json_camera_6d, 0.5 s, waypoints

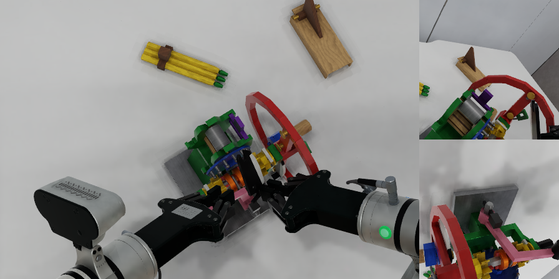R 77 64 776, -72 -14 68, -62 55 -55, 8. L 12 70 752, 65 -40 65, 75 19 -63, 12. Camera 935, 0 -27 -96
{"right": {"position": [0.077, 0.064, 0.776], "rotation": [0.295, 0.820, 0.490, -0.625, 0.554, -0.551], "gripper": 0.008}, "left": {"position": [0.012, 0.070, 0.752], "rotation": [-0.130, -0.898, -0.419, 0.752, 0.186, -0.633], "gripper": 0.012}}

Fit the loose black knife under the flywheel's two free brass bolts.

{"right": {"position": [0.062, 0.076, 0.786], "rotation": [0.242, 0.817, 0.524, -0.614, 0.547, -0.570], "gripper": 0.000}, "left": {"position": [0.012, 0.069, 0.752], "rotation": [-0.133, -0.897, -0.421, 0.751, 0.185, -0.633], "gripper": 0.012}}
